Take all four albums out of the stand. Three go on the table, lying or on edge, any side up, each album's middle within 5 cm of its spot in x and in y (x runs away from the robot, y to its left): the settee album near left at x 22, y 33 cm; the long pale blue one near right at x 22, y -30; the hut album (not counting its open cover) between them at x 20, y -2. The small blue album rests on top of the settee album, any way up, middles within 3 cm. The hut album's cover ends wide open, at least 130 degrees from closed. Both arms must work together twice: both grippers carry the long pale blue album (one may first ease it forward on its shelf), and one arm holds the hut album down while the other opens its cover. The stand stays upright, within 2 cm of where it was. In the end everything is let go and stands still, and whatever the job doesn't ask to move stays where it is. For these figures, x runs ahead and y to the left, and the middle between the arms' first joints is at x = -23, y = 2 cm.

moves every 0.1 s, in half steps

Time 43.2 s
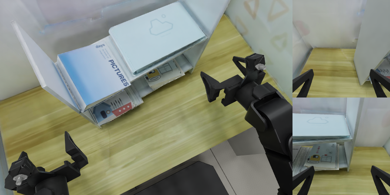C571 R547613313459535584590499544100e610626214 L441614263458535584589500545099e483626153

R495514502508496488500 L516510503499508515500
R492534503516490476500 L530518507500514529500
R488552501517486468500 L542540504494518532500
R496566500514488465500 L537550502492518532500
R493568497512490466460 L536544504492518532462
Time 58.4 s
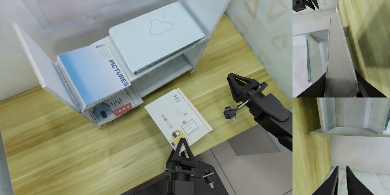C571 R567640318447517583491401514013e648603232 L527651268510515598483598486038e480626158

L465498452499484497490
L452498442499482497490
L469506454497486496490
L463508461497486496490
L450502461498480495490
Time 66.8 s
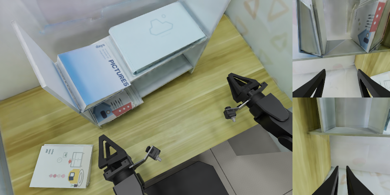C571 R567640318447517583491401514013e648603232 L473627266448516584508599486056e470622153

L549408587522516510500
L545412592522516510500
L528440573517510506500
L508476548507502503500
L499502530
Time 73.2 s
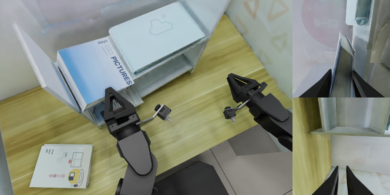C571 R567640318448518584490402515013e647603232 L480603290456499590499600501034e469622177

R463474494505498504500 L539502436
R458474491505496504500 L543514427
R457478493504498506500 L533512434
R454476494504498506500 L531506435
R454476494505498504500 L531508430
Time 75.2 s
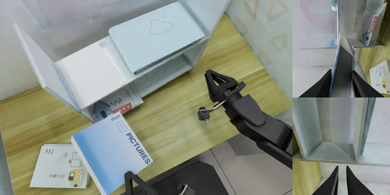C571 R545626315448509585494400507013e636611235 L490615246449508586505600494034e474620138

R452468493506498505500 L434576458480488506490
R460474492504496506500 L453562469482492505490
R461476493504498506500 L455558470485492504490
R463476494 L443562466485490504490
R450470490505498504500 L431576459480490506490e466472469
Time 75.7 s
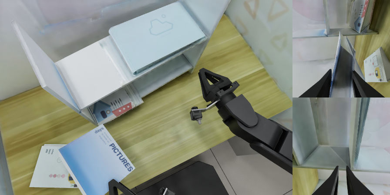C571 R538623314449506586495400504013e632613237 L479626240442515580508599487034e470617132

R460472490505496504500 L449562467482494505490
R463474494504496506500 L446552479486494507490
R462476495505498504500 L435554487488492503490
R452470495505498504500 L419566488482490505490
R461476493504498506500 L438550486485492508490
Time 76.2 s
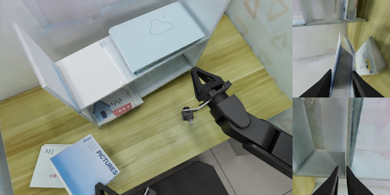C571 R532619313448503586497400502013e627615238 L468637238438523575510597478034e467615130

R465474495505498504500 L436538501489494508490
R462476495503498504500 L429538511489494504490
R452468495504496506500 L409548515486490507490
R461472495506498507500 L428534502489492508490
R461474497505498504500 L431536501488492506490
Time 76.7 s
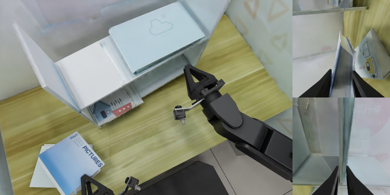C571 R527615313448501586499400500013e623616240 L458643242435526572511596475034e464615134

R456476499504498502500 L427544505488492503490
R456474499505498504500 L424536506489492508490
R460480505505498504500 L438540500490494506490
R466490511 L455550492491496505490
R463488518 L461558488491494505490
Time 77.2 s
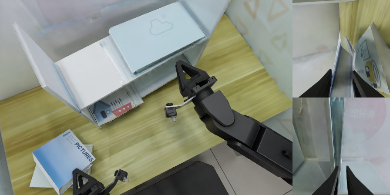C571 R520611313448497585500400497013e617617242 L450649245434528570512595472034e462616139

R464492521 L471560486491496505490
R473498511 L479542488494498504526
R480502504 L486524491494498504526
R487504500 L490512493496498503524
R487504500 L490512493496498503505
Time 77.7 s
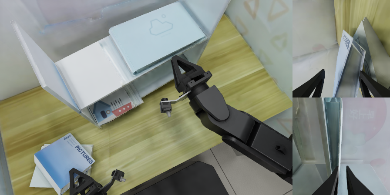C571 R518610316448497585501400497013e614617245 L447655245433529568511595471059e462616140

R487502500 L491514491
R487502500 L491512491
R489500499 L493512492
R496500500 L491514496486498493500
L489516499475496484500
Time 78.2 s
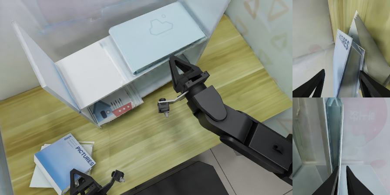C571 R516610316448497585501400497013e613617245 L446658244433536565514592463059e462616140

L500498496483496485500
L509490486493498492500
L513490486496500494500
L511490485
L511494481
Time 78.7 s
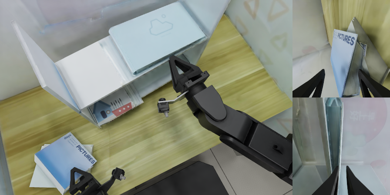C571 R516610316448497585501400497013e613617245 L447657244434544561520589458059e461616141

L513498477
L515500478
L514496480
L512498484
L509498486
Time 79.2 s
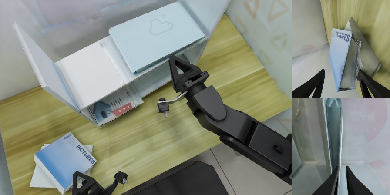C571 R516610316448497585501400497013e613617245 L449657241434544561521588458059e462616138

L504498491
L502498490
L502500490
L502500490
L502500492
L498500495
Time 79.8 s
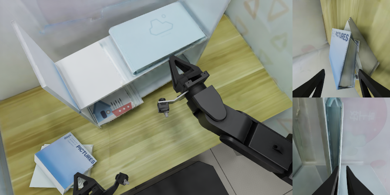C571 R516610316448497585501400497013e613617245 L450657240435545561521588458059e462616138

L497500496
hold
hold
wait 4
R497500505 L510472502504504502500
R495500511 L521444508506510501500
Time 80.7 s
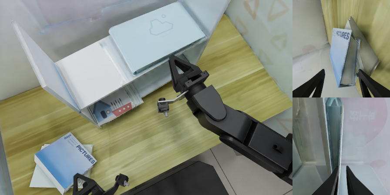C571 R516610317448497585500400497013e613617246 L451654240435544562519588458059e461615137

R496500509 L520444509507510499500
R497500507 L526448524512516499489
R497502507 L540456532512524497489
R497500507 L536460530512520499493
R497498507 L534456536513522500500
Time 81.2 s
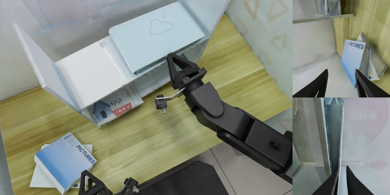C571 R515610318448497585500400497013e611617247 L458645243445541573515591461047e458613136

R497500507 L541452548518528500500
R497502505 L526458539514520502500
R499500506 L527462537513518502500
R497500507 L539458545515526501500
R497500507 L529460538513520500500
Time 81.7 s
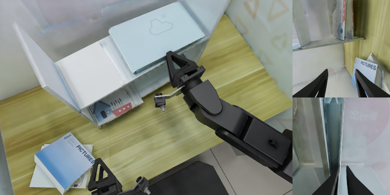C571 R514610320448497585500400497013e610616248 L469637253464532588508595469047e454612140

R498498504 L526458539514520502500
L537458544515526501500
R501496503 L527466537513518500500
R500492504 L524462538513518500500
R500486504 L538460542515526501500
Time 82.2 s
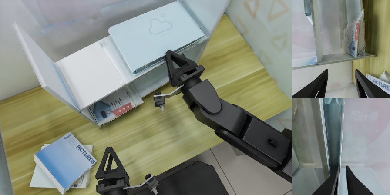C571 R514610320448498585499400497013e610616248 L478629260483522596504598478047e451612145

R500484504 L527464537513518502500
R498480504 L522466537513518502500
R500478504 L538464542513526500500
R501478503 L524470538512518503500
R500476504 L521472539512516503500
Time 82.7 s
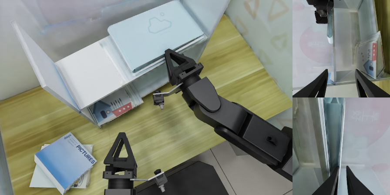C571 R513610321448499585498400498013e609616249 L486620268500511599501599489047e448611152

R497474505501500507500 L537476544511524501500
R497474505501500507500 L525478541509518500500
R495482511 L524472542512516499500
R494488517 L542470546512524497500
R497492516 L532476544511518496500
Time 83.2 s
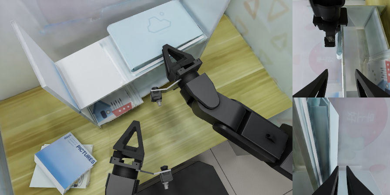C571 R511606322447496585500400496013e608615251 L495612275522501597499600499047e445610160

R500506513497502501487 L512486530506504496500
R502518510497502501487 L502506514
R503514508 L504506511
R505508504 L506504512
R513500491 L504504511
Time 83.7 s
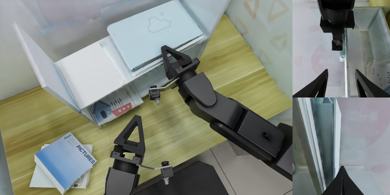C571 R511608324448497585500400497000e607615251 L496611277524499597499600501047e446610163

R522500477 L505502509
R529500467 L502502505
R533504458
R536502462
R533498463
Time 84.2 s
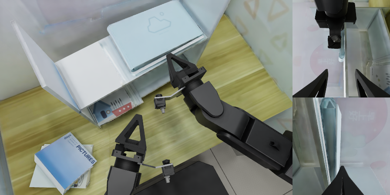C571 R514608318448497586501400498000e610617247 L496612277523500597500600500047e446611163

R531498462
R532500460
R524496472501498498514
R514488484501498498514
R510486494502498501512
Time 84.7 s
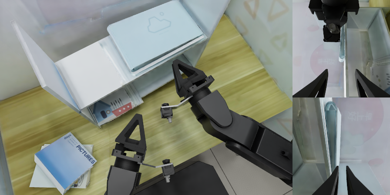C571 R518608312448498585501400498013e616617243 L496612277523500597500600500047e446611163

R509490495
R533498482
R556502467
R579512473499500497524
R586520492497502496524
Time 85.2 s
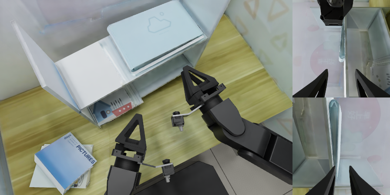C571 R526609308447498585500400498030e624615240 L496612278523500597500600500047e446611163

R586510510498504499514
R582508519
R580514527496500498500
R579518533
R558514545500504496500 L525500518
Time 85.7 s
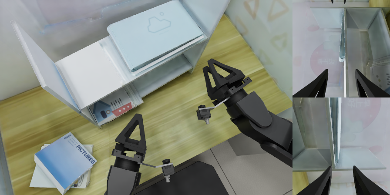C571 R540610313446497584502400498037e635610238 L497612278523500597500600500047e447611164

R535524552496504494500 L547500536
R521516541 L545496532
R518496528 L538496531
R516494512 L528506535
R515498509 L534504540
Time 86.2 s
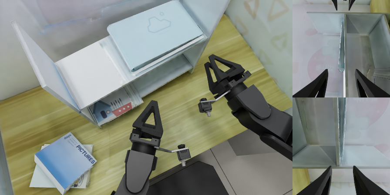C571 R542613317446500584500400499037e636609240 L507612287523500597501600500047e453615174

R515498509 L534498531
R514498509 L517504519
R509500504 L505506518
R504502500 L497502521
L495500520
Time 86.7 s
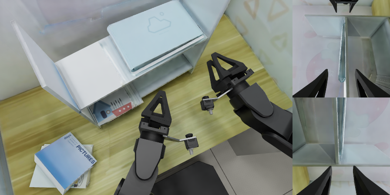C571 R543613318447500585499400499037e637609240 L510612292523500597501600500047e457616180

L496500518
L497502516
L494500517
L494500517
L495500511
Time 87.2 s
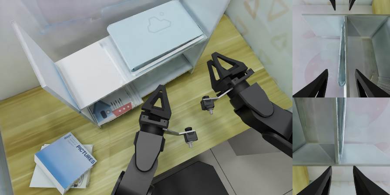C571 R544613319447500585499400499037e637608240 L510612296523500597500600500047e458616183

L496500505
L495500502
L495500502
hold
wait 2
R476484513487500494500
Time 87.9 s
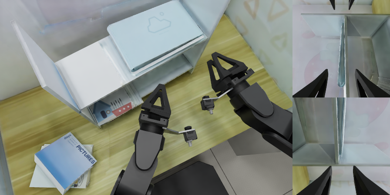C571 R544613319447500585499400499037e637608240 L510612296523500597500600500047e458616184

R453468524476500486500
R425420533479498488463
R407394529482494491463
R407418525479494492478
R412436527479494492500
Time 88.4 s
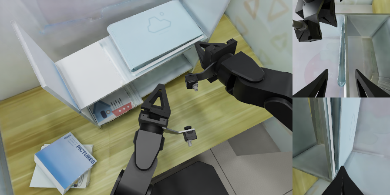C571 R531607327452536580480407530000e623605259 L510612296523500597500600500047e458616184

R437454521485496495500
R444466535484500492500
R442488543476500486500
R442482539481500493500
R443478542481500493500
